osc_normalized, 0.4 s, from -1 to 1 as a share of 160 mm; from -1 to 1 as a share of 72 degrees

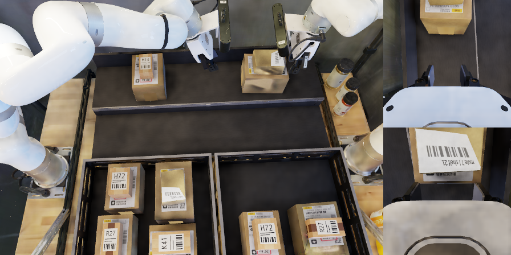R 282 -293 204, 0 9 -100, 100 -7 -1, 74. L 294 -32 207, -1 -43 -90, -100 4 0, 46. Camera -321 50 988, 43 0 -90, -4 -100 -2

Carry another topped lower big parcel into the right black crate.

[-0.002, -0.107, -0.002, 0.018, 0.000, 0.006, 1.00, -0.006, -0.419, -0.007, -0.019, 0.005, -0.017, -0.03]
